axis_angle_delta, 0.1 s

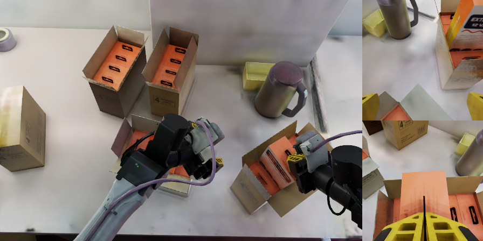R 271 -173 343, 70 33 -63, 49 -86 10, 1. L 309 36 323, 42 -71 -56, -87 -50 -1, 84. Camera -1 129 1022, 48 -3 -87, 0 -100 3

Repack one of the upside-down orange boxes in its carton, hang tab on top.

right position: 1.1 -1.1 -4.5; rotation: 0.51 0.73 0.46 10.9; gripper: 0.0
left position: -0.4 3.6 -1.1; rotation: 0.19 0.32 0.93 15.7; gripper: 8.4
